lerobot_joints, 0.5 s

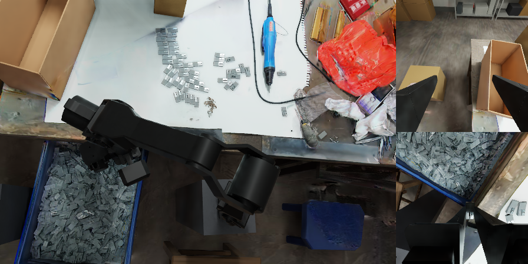R joints 62 103 66 -55 0 -52, 146 -41 37, -1 -2 -100, 92 40 -2, 9. L joints 0 69 74 -44 0 1, 350 307 291, 77 0 -64, -1 -100 -1, 85. Camera 16 -80 803, 22 -18 -96, -3 -98 18
{"right_j1.pos": 61.7, "right_j2.pos": 103.1, "right_j3.pos": 66.4, "right_j4.pos": -54.6, "right_j5.pos": 0.2, "right_j6.pos": -51.6, "right_grip.pos": 10, "left_j1.pos": -0.2, "left_j2.pos": 69.0, "left_j3.pos": 73.7, "left_j4.pos": -44.0, "left_j5.pos": 0.0, "left_j6.pos": 0.8, "left_grip.pos": 99}

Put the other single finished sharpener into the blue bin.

{"right_j1.pos": 68.6, "right_j2.pos": 109.0, "right_j3.pos": 73.5, "right_j4.pos": -55.9, "right_j5.pos": 0.0, "right_j6.pos": -43.2, "right_grip.pos": 2, "left_j1.pos": -0.2, "left_j2.pos": 69.0, "left_j3.pos": 73.7, "left_j4.pos": -44.0, "left_j5.pos": 0.0, "left_j6.pos": 0.8, "left_grip.pos": 99}
